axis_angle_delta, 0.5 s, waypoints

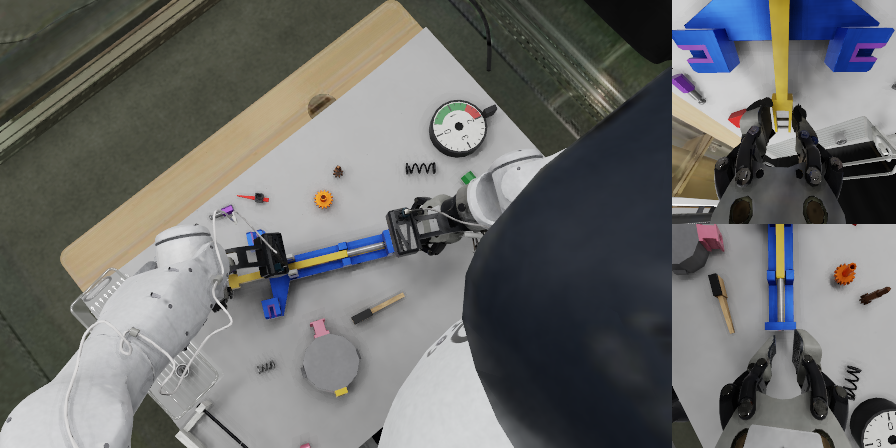R 254 -109 50, 29 60 -74, 90 -43 1, 23. L 382 176 33, 0 -1 -100, -90 43 0, 25. Camera 189 84 1082, 14 -12 -98, -63 -78 0

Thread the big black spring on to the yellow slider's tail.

right position: 0.0 0.0 0.0; rotation: 0.36 -0.83 -0.44 0.1; gripper: 2.3
left position: -0.7 -1.6 -0.1; rotation: -0.94 0.34 -0.03 0.3; gripper: 0.0
